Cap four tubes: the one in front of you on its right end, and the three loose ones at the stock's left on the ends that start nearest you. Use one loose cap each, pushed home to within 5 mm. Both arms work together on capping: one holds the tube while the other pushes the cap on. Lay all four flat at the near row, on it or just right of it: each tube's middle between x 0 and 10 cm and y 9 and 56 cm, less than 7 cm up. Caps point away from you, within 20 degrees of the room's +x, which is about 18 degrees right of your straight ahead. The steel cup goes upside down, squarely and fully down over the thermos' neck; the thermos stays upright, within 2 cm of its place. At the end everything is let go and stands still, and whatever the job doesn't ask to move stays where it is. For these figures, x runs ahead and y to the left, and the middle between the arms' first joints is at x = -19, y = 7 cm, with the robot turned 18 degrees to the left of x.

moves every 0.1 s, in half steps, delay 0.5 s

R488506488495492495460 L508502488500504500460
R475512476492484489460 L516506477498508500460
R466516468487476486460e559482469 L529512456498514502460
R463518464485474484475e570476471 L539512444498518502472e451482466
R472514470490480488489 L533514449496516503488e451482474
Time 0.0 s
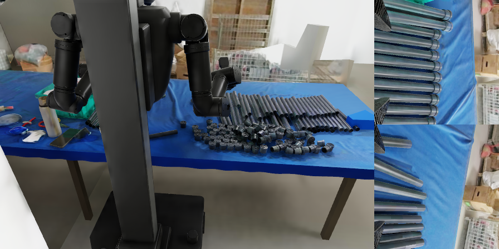C531 R546655608487557581598497517093e523617477 L404658619518559579597500478093e378617487

R466516472490480490500 L530512450496516503495
R466518468487478486500 L539512444498518502500
R468514469489478486500 L538516442498518502500
R466514468490478488500 L538516442496518503500
R465516466487478486500 L540514440496518503500
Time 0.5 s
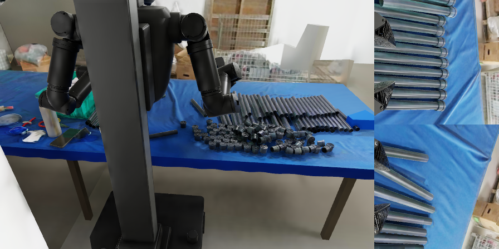C531 R539658601480566572592488536045e533614473 L412661609526560575594501466046e372615481

R468516469488480488500 L539512444498518500500
R466516470488478488500 L538514442498518500500
R468516467487476486500 L538516438496520503500
R468512471490478488500 L538514442496518503500
R468512471490480488500 L537512445498518502500
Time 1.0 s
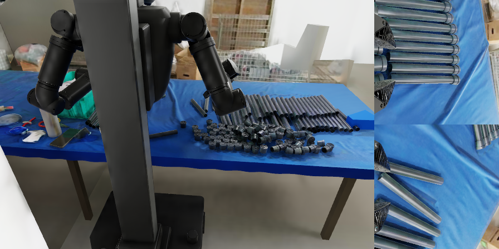C531 R531662593476576561582482554044e542610471 L421664595537562569588502452045e365611475

R466514470489478486500 L542512440498520500500
R466512472490478488500 L538514440496518501500
R466512472490478488500 L538514442496518503500
R466512470487476486500 L540512440498520502500
R466512472490478488500 L540512442498518500500
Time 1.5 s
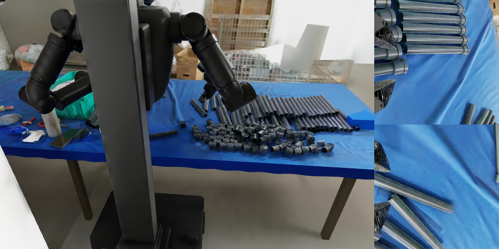C531 R524666585475585547568480571044e550605474 L430668581546564562579502439045e359606471

R469512473490478488500 L538514440496518501500
R468514467488478488500 L542514438496520503500
R469510473490478488500 L538512442496518503500
R468512471490478488500 L540512442496518501500
R466512470489476486500 L540512442498518500500
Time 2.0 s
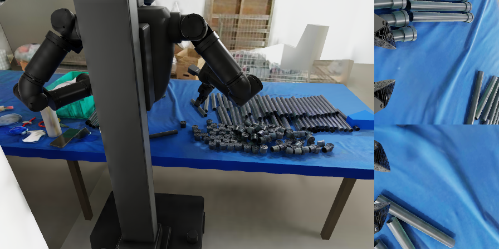C531 R517668578477591535552481583044e555602479 L439671568553566553569502428045e355604470

R468512471490478488500 L537512445498518500500
R469512473490478488500 L536514443496518503500
R472514470489478486500 L538514442498520502500
R471514473490480488500 L538512442498518500500
R471512475490482490500 L532514450496516503500
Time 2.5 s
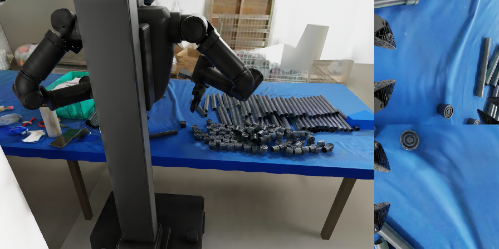C531 R508672569483596520531486594044e558600488 L450674552561568542556501417045e353602471

R476510478492482489500 L527512459496514503500
R480510481492484491500 L523508467498510500500
R483508485493488493500 L517508470500508500500
R488506490495492495500 L514506475500508500500
R491504494499494496500 L508506486
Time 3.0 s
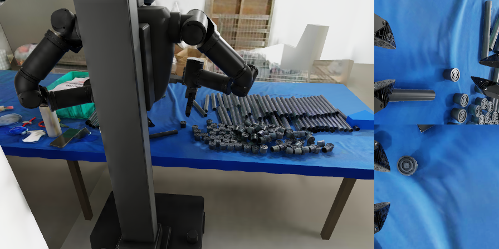C531 R502675563490599509515492599044e558600497 L458677540564570532544500410045e352602473

R493504493497494496500 L506504491500504502500
R490504490495494497500 L506504491
R490504492497492494500 L508502488498504500500
R490504490497492494500 L508502488
R488506490497492496500 L506502491500504500500
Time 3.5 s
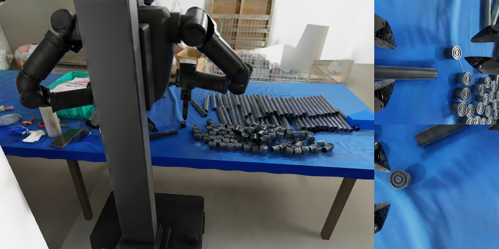C531 R498677559496600504505496600044e555600502 L462678534566570527538500407045e353603474

R491504494497494496500e498494523 L506502491
R495502497e501492518 L504502497
hold
hold
hold
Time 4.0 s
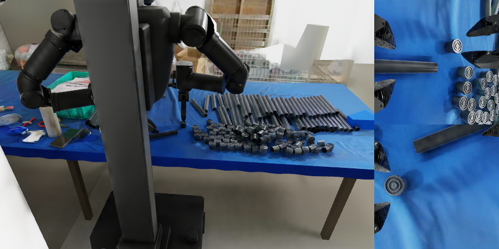C531 R496678557499600501498499600044e554601505 L463679531567571524535500406045e353604474

hold
R502518502 L502518502
R504534501 L505534503
R504542497 L500544502
R502542498 L500542500
R500526498498502500460 L498528500498500502460
R502508498498502500460 L498510500498500500460
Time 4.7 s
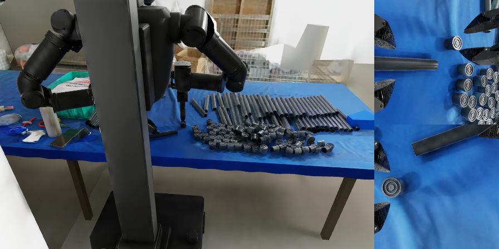C531 R495679557500600500497500600044e553600507 L464680531567570524534500406045e354604475

R500500500500500500466 L500500502500500500465
R500500500500500500470 L500502500500500500479
R500486500500500500470 L500496500500500500479
R500472500500500502470 L498490500500500500479
R501456504501500508490 L498478502
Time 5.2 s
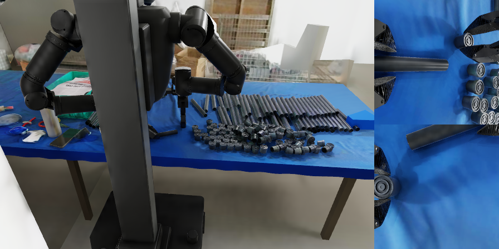C531 R496687556500600500497500600032e552602505 L464688531567571524534499406023e355606475

R503446506502502514490 L500466502
R504452509504504524490 L499464514502506498490
R504464509504506534490 L498466525501512496490
R510470510505508538490 L490474547503514495490
R513470514505510538490 L490476555503518493490
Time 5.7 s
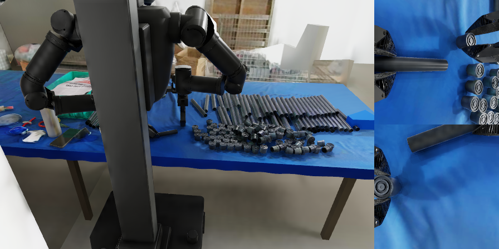C531 R495680556496600500497500600032e555600502 L464686531566571524534499406023e354605477

R512472512505510538490 L486478559503518493490
R515474514504508536490 L485480562503518493490
R518478511502508536490 L485482562503518493490
R518478511502510536490 L485484564503518495490
R518478511502510536490 L485482562503518495490
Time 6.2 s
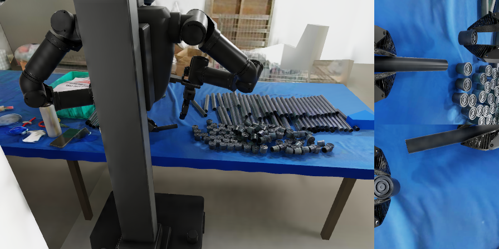C531 R494672558468595503501497600032e564594492 L464679537572568515523498403023e352605483

R514480510502508536490 L487480561503518493490
R510486510502508536490 L485484562501518494490
R501492508503510538490 L485486562501518494490
R495498505503508538490 L487484561503518493490
R492504501502506532490 L490484555503516493490
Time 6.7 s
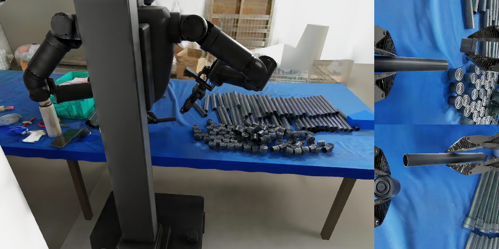C531 R495664561434575510509495599032e569589480 L461674551578563501503498400023e349604498

R494504503500506520490 L493488540501510496490
R492502503501504518490 L496492531502508498490
R491498504502502522490 L498492525501510496490
R492502503499504518490 L498492525501508496490
R494502503501504514490 L498494521500506498490
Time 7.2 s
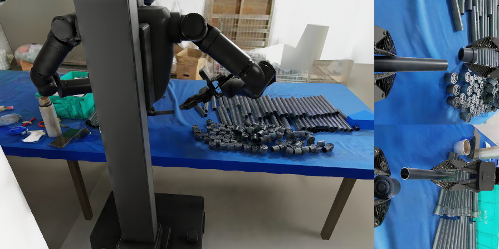C531 R494662563415550516516496599032e565593477 L457670564580559489487499401023e351604509

R494500501502502510490 L499494514
R492500501501502516490 L501492514500504498490
R489496504503502526490 L500492512499506496490
R489502504502504524490 L499494514
R491504504501504518490 L499496508
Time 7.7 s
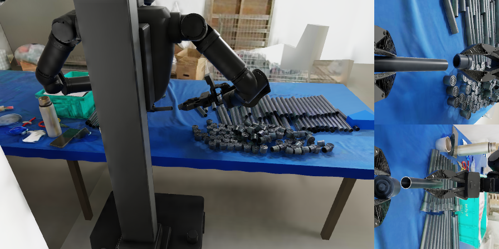C531 R492661564409536519520498598032e558600477 L456669569580557483480499402023e353605515

R492500503501504518490 L503496504
R494500503500502510490 L502496502
hold
hold
hold
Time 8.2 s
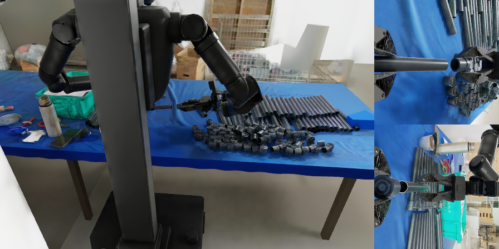C531 R490661564404518522522500597032e552605479 L456668572580556481478499403023e355605518

hold
R488500500
R476500502499498496490
R480500502
R484500501
R484506501
R484504501
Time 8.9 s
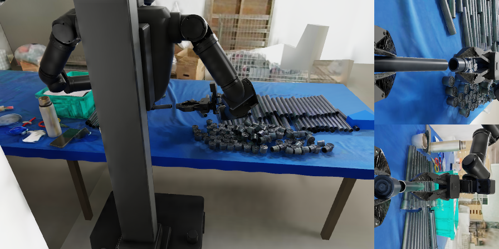C531 R488661565404516523523501597032e549607480 L456668572581556481478499403023e355605518

R488502502
R489502504
R488502502
R488502502
R490502502
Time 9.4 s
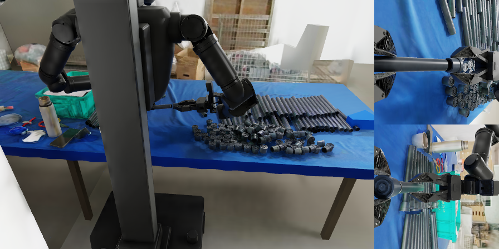C531 R484661565404517522522501597032e548608480 L456668572581556481477499403023e355605518

R490502502
R494500501
R496500501
hold
hold
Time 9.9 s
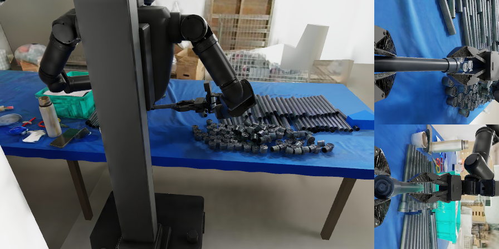C531 R482662566404517522522501597032e547608481 L456668572581556481478499403023e355605518

hold
R488504502
R479504506
R474504505
R474504505
R478504504
R480504502
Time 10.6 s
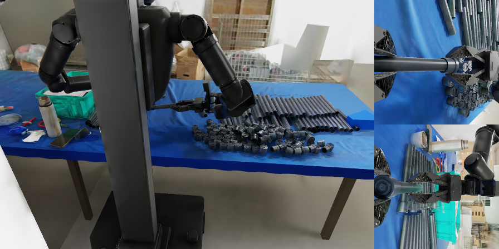C531 R480662566404517522522500597032e546609481 L456668572581556481477499403023e355605518

R486502501
R487502498 L504498497
R493500497500498502514 L505498495
R499498494500498502514 L507498495
R515496491500500500512 L507496495
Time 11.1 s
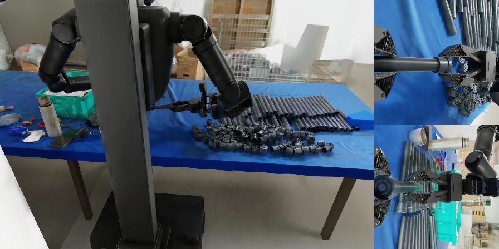C531 R476663568404518522523500597032e545610482 L455668573580556481478499402023e355605518

R531494492500500500506
R555492490500502500500
R569490489500504498500
R549496491
R540502505495510493500 L496504499500496502490
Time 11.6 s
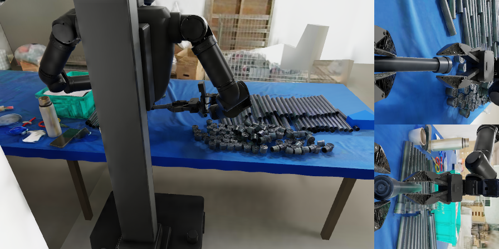C531 R476663567404517522522500597043e545609482 L456668572581556481478499403023e355605518

R547506514490518490500 L494504499500490502490
R555512523487526486500 L486508499498478502490
R548516528485530482500 L480508500499468504490
R541516527485530482500 L475512494497464507490
R542514529487530482500 L476508492497462505490
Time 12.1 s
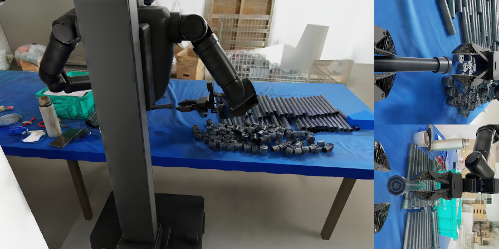C531 R489662567406521527528502596045e551605477 L456668572581556483480499402023e353604515

R542518529485530482500 L476508492497462505490
R542516529485530482500 L476510492497462505490
R542514531485530482500 L476510492499462504490
R542512531485530482500e499496486 L476510492499462504490
R541510533487530482500e493504493 L480508491497462505490
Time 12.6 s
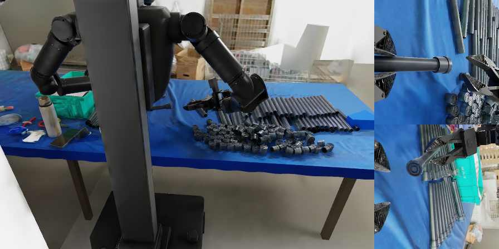C531 R500667574420538546552508585045e557600471 L452671573581559505507498400023e349604506

R541510535487530482500 L479508494497460505490
R541512535487530484500 L481506493496460503490
R540508540487532484500 L481508493496462503490
R537508538487530484500 L479508496499462504490
R534504541489528484500 L479508496499460504490
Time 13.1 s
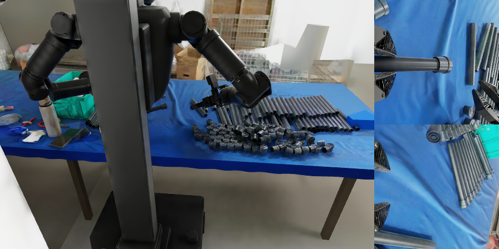C531 R513673583446560559577509563045e558598468 L445674572569564534545498411023e349603489

R526504534492522487500 L479510494496460503490
R513500524495514493500 L479510494496462503490
R506500511498506498500 L481518497499468504490
R497496507 L487526496498476502490
L493530495498486500490
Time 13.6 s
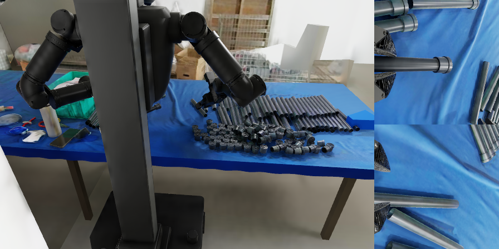C531 R524678590472575561592502540045e556601472 L439676571552567553572499430023e356605475

L497528496
L498524498
L498520500
L498516502
L500514502
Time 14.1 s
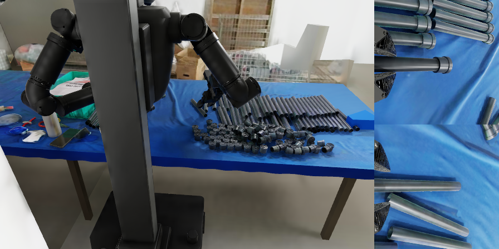C531 R526677594478576561594500534045e553604476 L436681570537569563587499450023e365607466

L500516502
L500514500
L498508500
hold
hold
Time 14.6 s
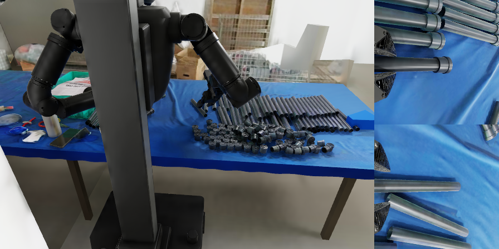C531 R526678594478576560594500534045e553604476 L435686570536569563587499451023e367608465

hold
R500520498 L500500502500500502514
R497540494 L500502500500500500509
R497554492 L502498500500500500507
R497554494 L500498498
R499532496500500498460 L500484498
R500510498500500498460 L500468498
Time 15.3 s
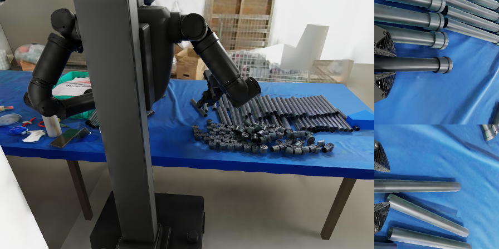C531 R526680594478576561594500534045e552604476 L435687570536569563587500451026e367608466

R500500502500500500465 L508454499500506500500
R500500502500500500478 L512450500500512502500
R500482502500500500478 L527454503500524502500
R498466500500500500478 L540460505500534502500
R496448499502494500490 L542466507501538504512
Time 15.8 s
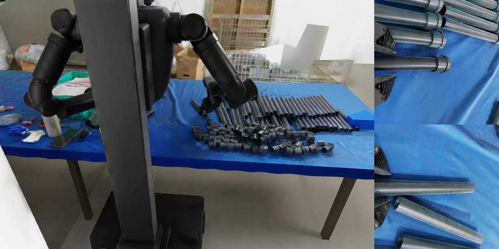C531 R525688593478577560594501534023e550606476 L436684570536569563587500451030e366608467

R489444494502488500490 L544468506501540504512
R475456484502476500490 L545470504501540504509
R463470476502466500490 L544470506501540504500
R457484467502462498490 L543470504501542504500
R453488466500460498490 L542470507501542504500
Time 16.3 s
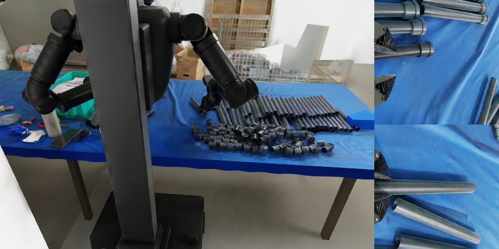C531 R524681592476577559593501537023e554603476 L444673570549571550571500430036e360608478

R453490464500458498490 L541474505499540504500
R454486468502458500490 L540476505499540504500
R454486468502460500490e519480515 L541476505501540504500
R455488467500460498490 L540476507501540506500
R454486470500460500490 L540480509501538506500
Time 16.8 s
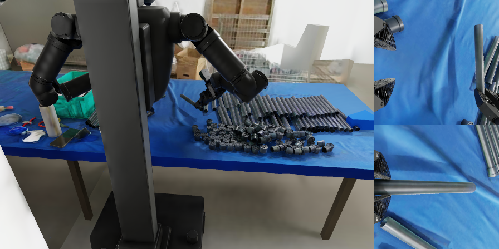C531 R514675585460577550579501561023e561597477 L455667570562572531544501410042e355608497

R459486475502464500490 L535486514503534504500
R474492482502476500490 L524494508500524502500
R479494486500482500490 L520502509501518504500
R481494487500482498490 L522504508501518504500
R482492489502482500490 L520502509500518502500
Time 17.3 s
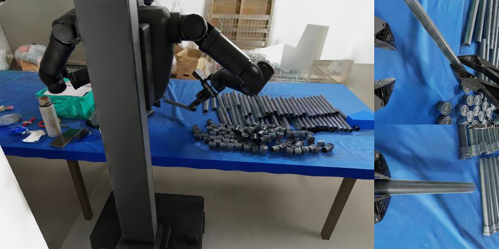C531 R501672576444577531549501587023e567591481 L467660570566575504506500400042e357604521

R484492491502484500490 L514504508500514502500
R488498492500488500490 L511504506500510502500
R489496494500490500490 L511504504498510502500
R489496494502490500490 L511504506498510502500
R486494492502490500490 L512504508500510502500
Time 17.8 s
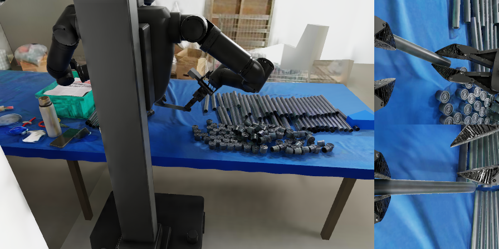C531 R496670572439576522534501594023e568590485 L472659572565576493489500401042e361602532

R488496492500490500490 L511504506500510502500
R495496497 L505504503
R500498502
hold
hold
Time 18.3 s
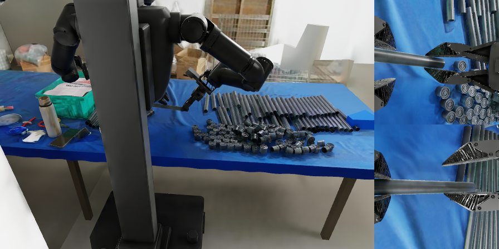C531 R492669570438577515525501597023e568590487 L475660573563576486479499402042e364600537

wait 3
L506520499
L512538498
L509548496
L505550495
L500532498500500500460
L499512496500500500460
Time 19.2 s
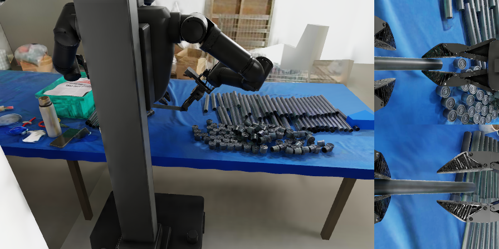C531 R492669570437577514523500597023e568590487 L476662574562577485477500403042e367600538

L500502500500500500468
L500502500500500500478
R500500500500500500522 L500502500500500500478
R498498500500500500522 L500502500500500500478
R511494496500500500519 L486500502
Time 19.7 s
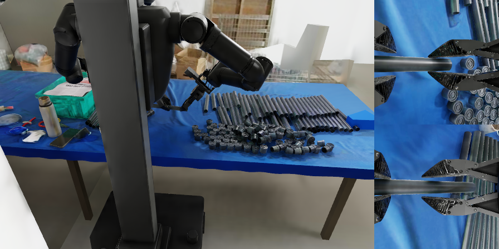C531 R492669570437577514523500597023e568590487 L477670573562577485477500403023e368602537

R523490494500500498508 L473498507
R547494489499502492500 L448496507499498494490
R558496485496502487500 L434492504498498488490
R541498491496502489500 L450498503497498492490
R539504493496500480500 L453496496496500487490
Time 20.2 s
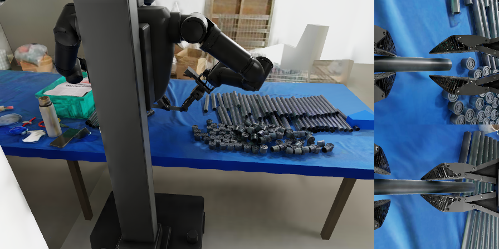C531 R493668569437576514522500597042e569589487 L477670573562577485477500403023e366601536

R555516488492500469500 L445488488496500476490
R563516487491498463500 L434502494495498485490
R561516487491498463500 L453502496496498489490
R557516488492498465500 L481496497497498492490
R551516489492500469500 L488502500
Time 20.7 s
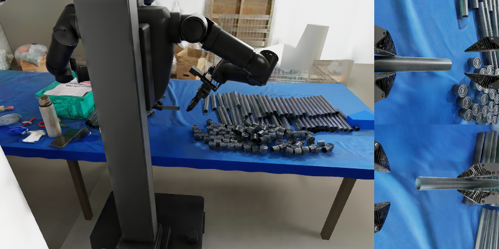C531 R506669566450586512524500597044e573583487 L464668573571569483476500403023e356599531

R533512492496500478500
R523510494497498482500 L500496502
R525508493495498483500
R521508494495500485500
R518508497498500488500
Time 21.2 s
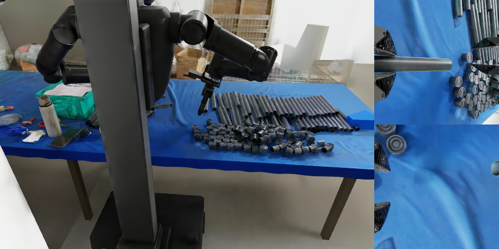C531 R522673563479598505524500597044e573582492 L456669572575563482477499403023e350597526

R513506496498500490500
R509504496499500494500
R508504497497500494500
R512504498497500492500
R514506498499500492500
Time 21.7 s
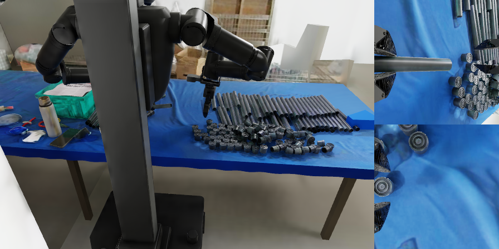C531 R528675562492600502523500597044e572582496 L456668572576563482477499403023e350597526

R512506498499500492500
R506504497
hold
hold
hold
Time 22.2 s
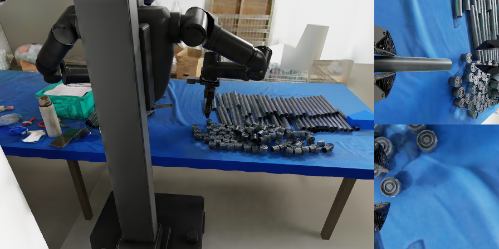C531 R531676562498600500523500597044e572583498 L456668572576563482477499403023e349597526

R502520500
R502540498
R501552494
R499552492
R499532494498502500460
R499512494498502502460
